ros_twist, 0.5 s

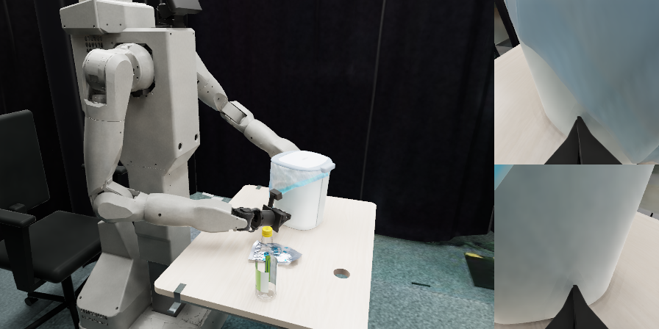R 504 56 52, 56 79 -25, 82 -58 0, 0. L 533 254 61, 30 -92 -25, -95 -30 -2, 0. Camera 771 -1126 698, -32 88 -34, 94 34 0

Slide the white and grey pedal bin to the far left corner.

right_twist: {linear: {x: 0.128, y: 0.053, z: 0.001}, angular: {x: -0.01, y: 0.01, z: -0.08}}
right_gripper: {position: 0.000}
left_twist: {linear: {x: 0.040, y: 0.045, z: 0.001}, angular: {x: 0.00, y: -0.01, z: 0.35}}
left_gripper: {position: 0.000}
